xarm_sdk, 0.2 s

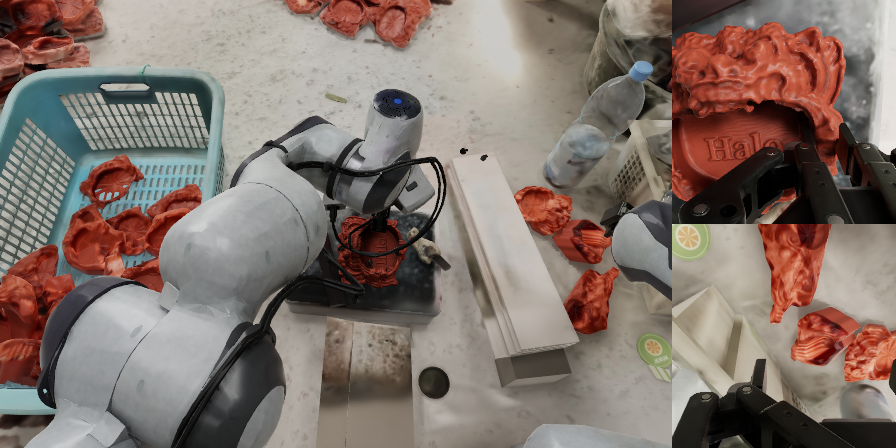R 317 -561 206, 16 -17 -97, 70 72 -1, 88. L 521 -171 102, -1 0 -100, 93 -38 -1, 21. Camera 84 26 954, 47 -11 -88, -24 -97 0
right.set_servo_cartesian([317.4, -560.8, 206.5, -179.7, 13.4, 135.8])
right.set_gripper_position(847)
left.set_servo_cartesian([520.8, -170.6, 102.5, -179.7, 0.1, 67.8])
left.set_gripper_position(204)

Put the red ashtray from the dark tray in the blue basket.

right.set_servo_cartesian([318.2, -561.1, 206.7, -179.7, 13.6, 135.8])
right.set_gripper_position(849)
left.set_servo_cartesian([520.7, -170.5, 110.3, -179.6, 0.2, 67.7])
left.set_gripper_position(1)
